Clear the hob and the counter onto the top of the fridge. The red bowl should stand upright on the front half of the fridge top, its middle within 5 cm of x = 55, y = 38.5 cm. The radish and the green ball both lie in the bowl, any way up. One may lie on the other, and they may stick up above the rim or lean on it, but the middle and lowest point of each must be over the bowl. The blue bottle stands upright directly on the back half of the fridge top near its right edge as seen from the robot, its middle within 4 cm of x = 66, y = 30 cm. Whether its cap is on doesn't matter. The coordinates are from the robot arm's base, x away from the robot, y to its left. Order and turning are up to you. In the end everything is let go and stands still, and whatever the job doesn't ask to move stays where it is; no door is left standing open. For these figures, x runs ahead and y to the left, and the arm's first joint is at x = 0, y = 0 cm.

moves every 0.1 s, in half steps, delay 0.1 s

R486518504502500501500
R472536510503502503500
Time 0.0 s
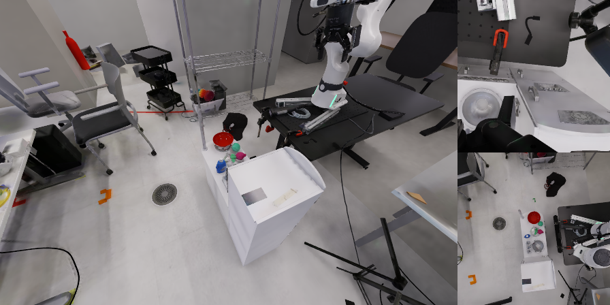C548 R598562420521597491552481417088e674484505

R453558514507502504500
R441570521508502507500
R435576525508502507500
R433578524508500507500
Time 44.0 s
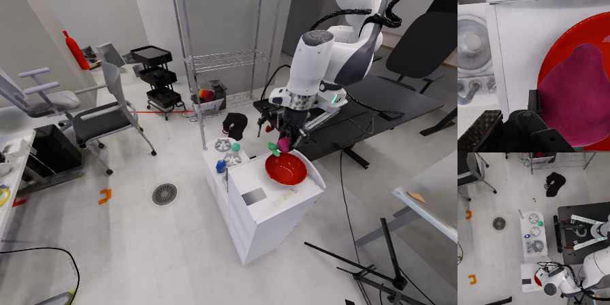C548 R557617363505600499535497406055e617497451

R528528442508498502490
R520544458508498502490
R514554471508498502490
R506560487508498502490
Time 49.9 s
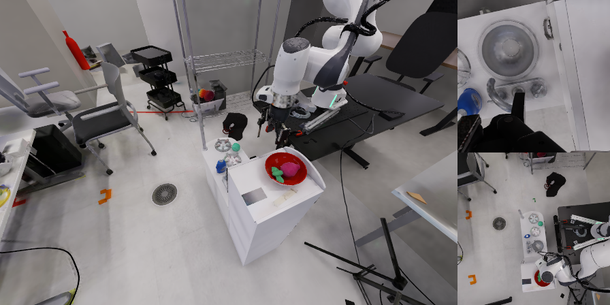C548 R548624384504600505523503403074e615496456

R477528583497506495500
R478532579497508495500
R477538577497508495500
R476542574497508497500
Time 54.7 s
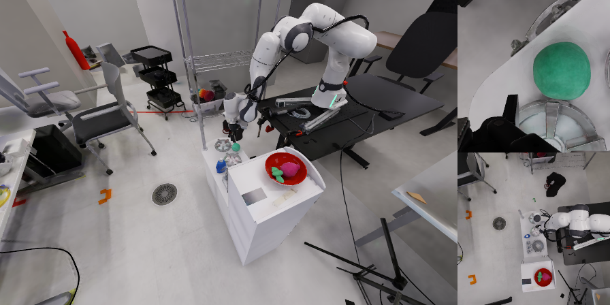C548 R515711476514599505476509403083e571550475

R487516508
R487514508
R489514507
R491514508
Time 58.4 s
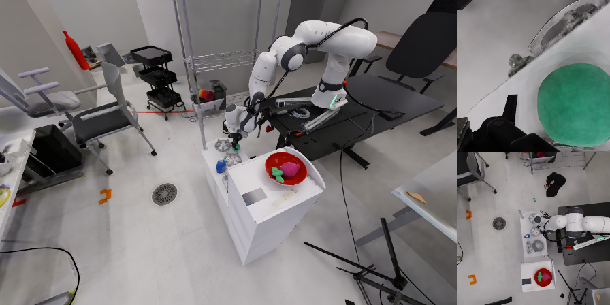C548 R518731478516599507479510403083e571569474

R487536500498504506500
R487532500498504506500
R487526500498502506500
R487522502498502506500
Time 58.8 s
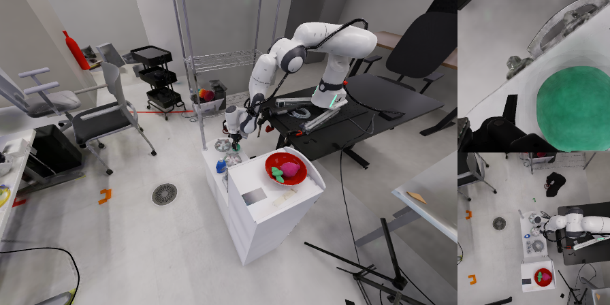C548 R518733478516599507478510403083e571571474

R485520501498502506500
R487518500498502506460
R492514499497502503460
R497508497497500501460
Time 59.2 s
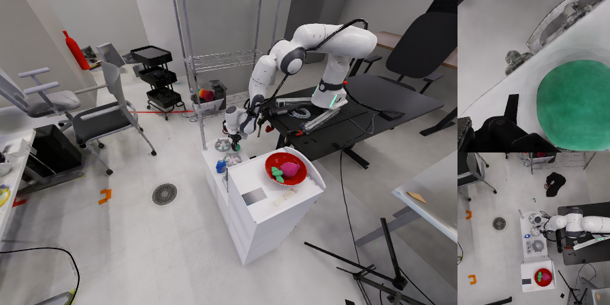C548 R517734478514599506478509403076e571573475

R499502496497500501460
R499498496500500500460
R501496496500498500460
R503496499500498500460
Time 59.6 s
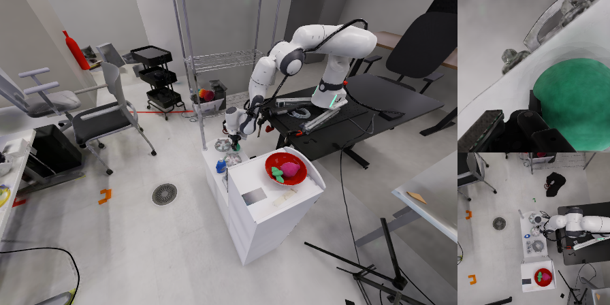C548 R516736478513599505477508403054e571574476

R503498499501498498460
R504498501
R504498501
R504498501
R504498501
R504498501
R504498501
R504498501
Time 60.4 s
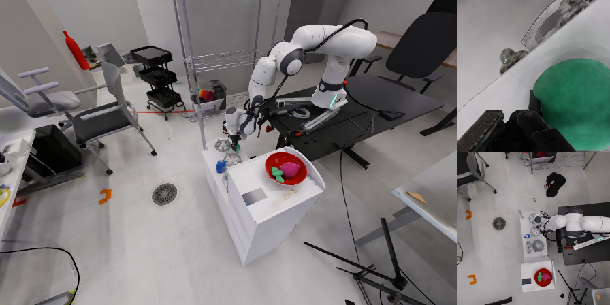C548 R516736478513599505477508403054e571574475

R504498501
R502496501
hold
hold
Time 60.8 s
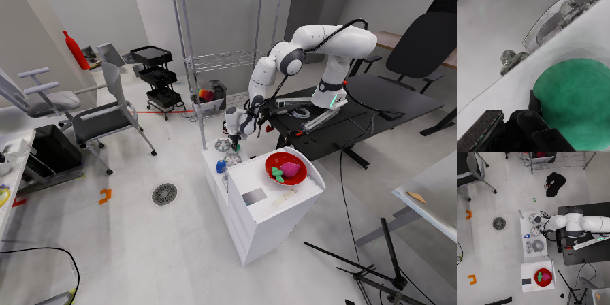C548 R516736478513599505477508403054e571574475

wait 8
R501476503
R502452501
R504408499
R508374496
R516348482
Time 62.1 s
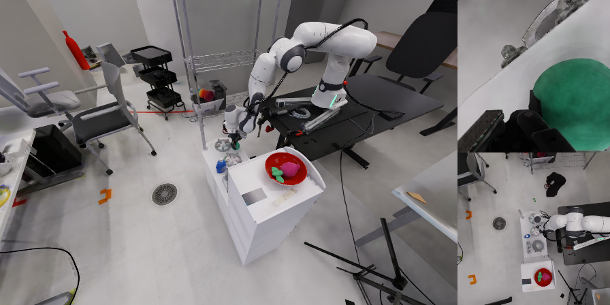C548 R515730477513599505477508403054e571568475

R527336469500498500490
R542340449500496500490
R554350431501496498490
R560362419501496498490
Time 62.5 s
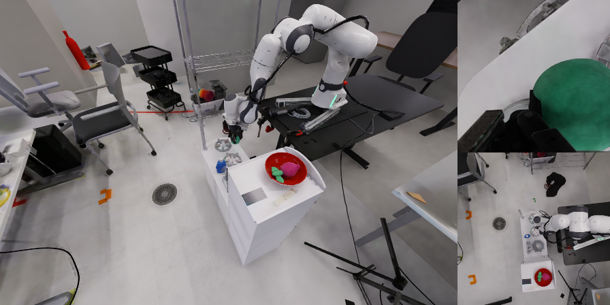C548 R515706470512599505480507402054e573547471

R561372411501496498490
R558376407
R555378411500498500490
R550378411
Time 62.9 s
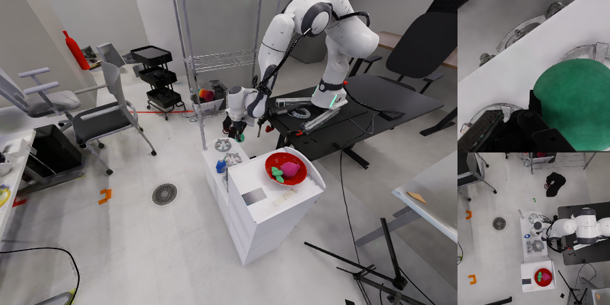C548 R521691456513599505485507401054e579531465

R548378412499500502490
R546380412501500503490
R544380411501498503490
R542380411
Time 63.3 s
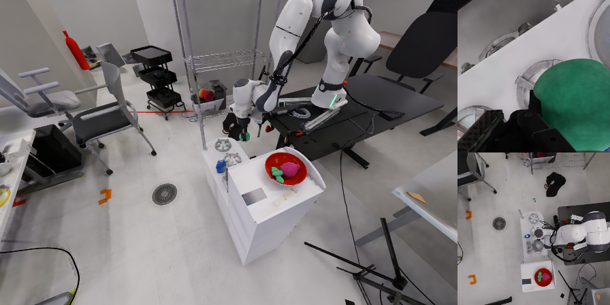C548 R527674440513599505488506401054e588518459

R539382412501498503490
R537382413499498502490
R537384413499498502490
R534384414499498502490
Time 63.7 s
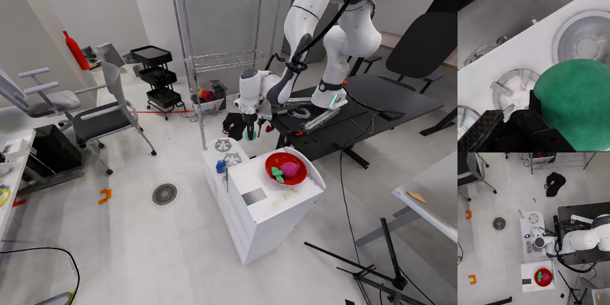C548 R533657424513599505491506401054e599507457

R533384412501498503490
R534388410501498504490
R531390407499498504490
R526398408499498504490
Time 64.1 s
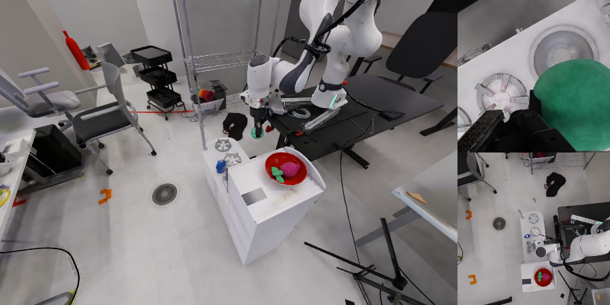C548 R539640411512599505494506400054e608500457

R519404409
R514420412499498502490
R512432413
R510446413499498502490
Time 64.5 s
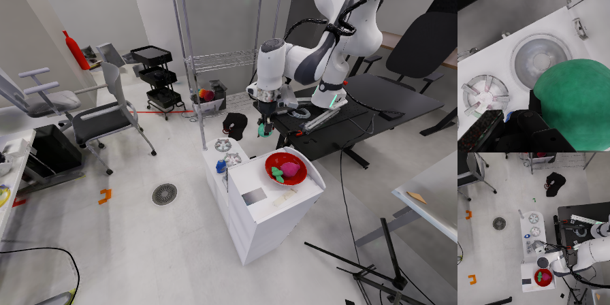C548 R544626398512599505497505400054e614495457

R508454412
R507464408499500502490
R506470405499500502490
R505482401499498502490
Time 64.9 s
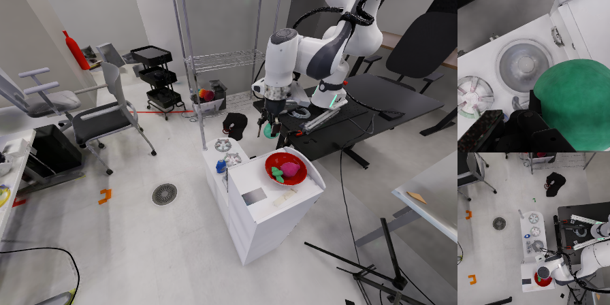C548 R548618386512599505500505400054e617495456

R503492396
R499506392501500503490
R498516390501500503490
R496532396
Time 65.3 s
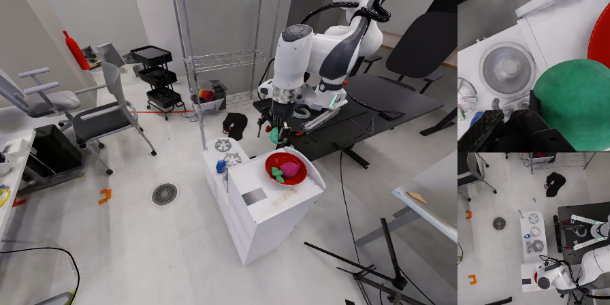C548 R551615374511599505502504400054e617497451

R494544403499500502490
R488540429
R485548444
R483548456
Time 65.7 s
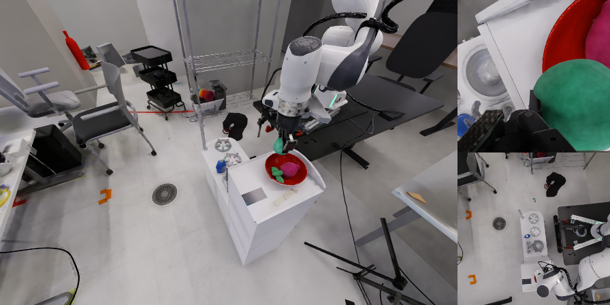C548 R553619364511599505504505400054e615503445

R483548461
R485546463
R486542466497504503490
R485536468496504505490
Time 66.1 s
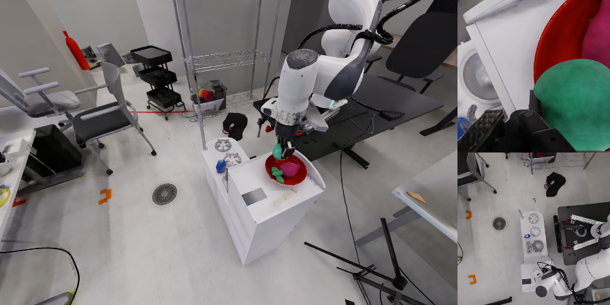C548 R553625362512599506504506400054e613506442

R485532468494504504490
R485526470494504504490
R485526470494504504490
R486528472495504503490
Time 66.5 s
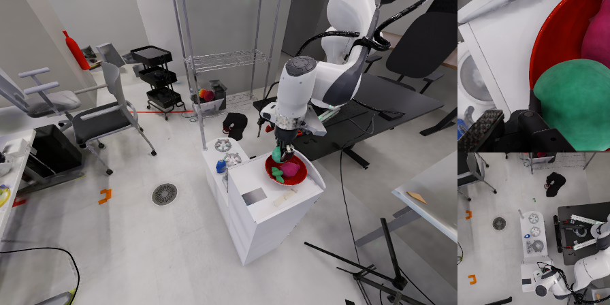C548 R553628361511599506504506400054e612508441

R486528472497504503490
R486524472495504503490
R486520472494504504490
R486516472494504504490
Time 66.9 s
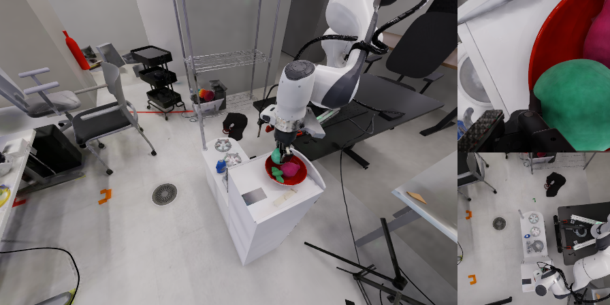C548 R553630361512599507504506400054e612509440

R486512472494504504490
R487512475495504503490
R487512475495504503490
R489512477
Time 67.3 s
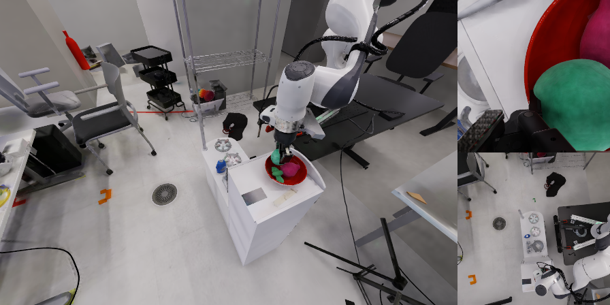C548 R553631360511599506504505400054e612509440

R491510482
R495506490
R497500497
hold
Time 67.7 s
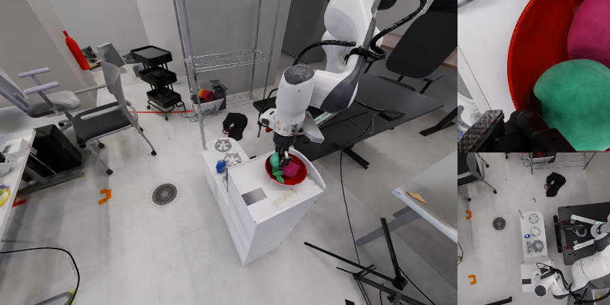C548 R552632358510599504503504400054e611511439

R499496502
R501496503
R503498503
R503498503
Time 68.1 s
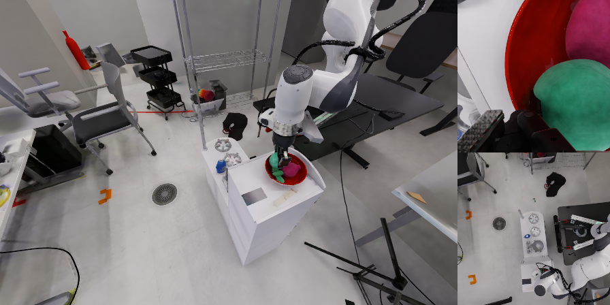C548 R551632357510599504502503400054e611511439

R503498503
R503498503
R503498505
R503498505
R503498505
R503498505
R503498505
R503498505
R503498505
R503498505
R503496505502498501521
R503494505502498501521
R501494503502498501521
R501492503500498500514
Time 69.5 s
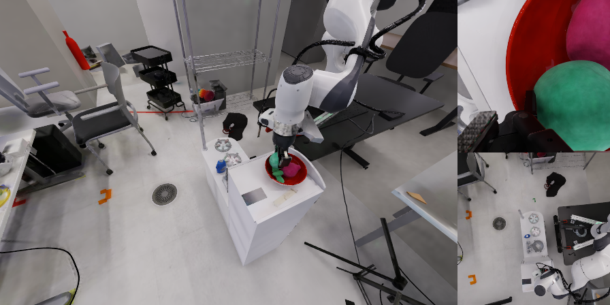C548 R551632358510599504502504400064e611511439

R501468503500498500505
R501444503
R492420510
R483406520499496502500
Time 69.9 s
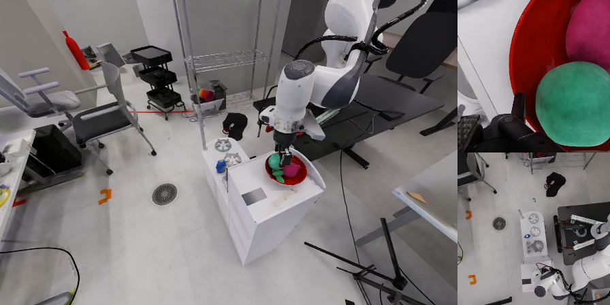C548 R551627358511599504502504400074e611509441

R462428538499492504500
R446456556498488506500
R437490570498484506500
R435514577498484506500
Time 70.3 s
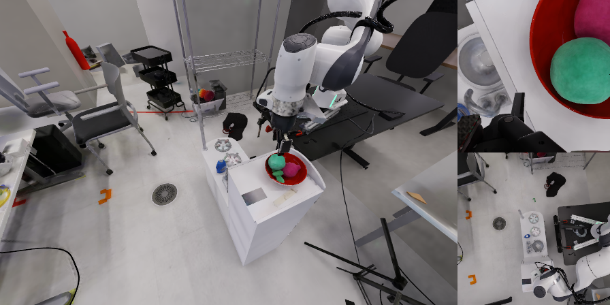C548 R545616364509600504506503400074e612504445

R434526573498482508500
R433528569497482510500
R435530565494482511500
R437530564494482511500
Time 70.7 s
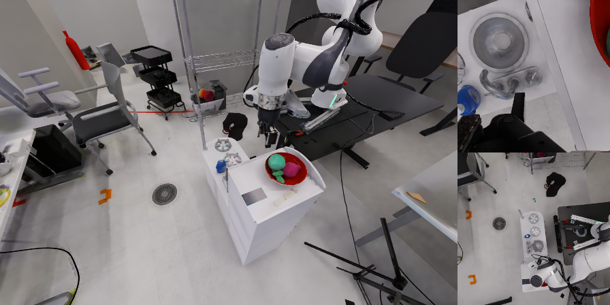C548 R535620375507600504513503401074e609503449

R440534562494482511500
R440538562494482511500
R440544560494482511500
R441548558495482509500
